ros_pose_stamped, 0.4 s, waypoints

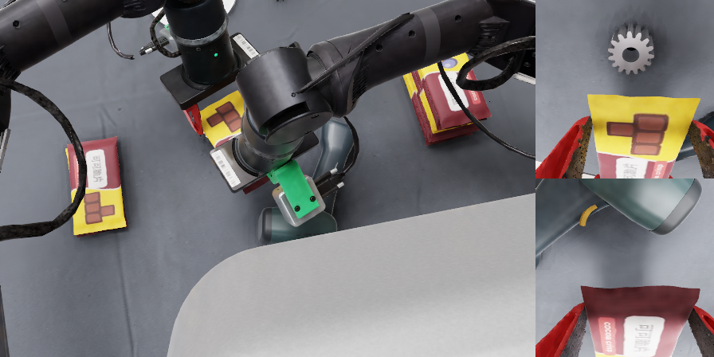R 375 19 102, 8 9 -99, -35 93 6, 66. L 449 47 96, -27 -6 -96, 36 -93 -4, 66. Camera 156 57 785, 27 -6 -96, -22 -98 0
right_pose: {position: {x: 0.3751, y: 0.0189, z: 0.1023}, orientation: {x: -0.177, y: 0.982, z: 0.039, w: 0.046}}
right_gripper: {position: 0.0655}
left_pose: {position: {x: 0.4487, y: 0.0466, z: 0.0959}, orientation: {x: 0.972, y: 0.186, z: -0.141, w: 0.004}}
left_gripper: {position: 0.0655}

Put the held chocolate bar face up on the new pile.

right_gripper: {position: 0.0248}
left_pose: {position: {x: 0.4490, y: 0.0468, z: 0.0958}, orientation: {x: 0.972, y: 0.186, z: -0.141, w: 0.004}}
left_gripper: {position: 0.0246}
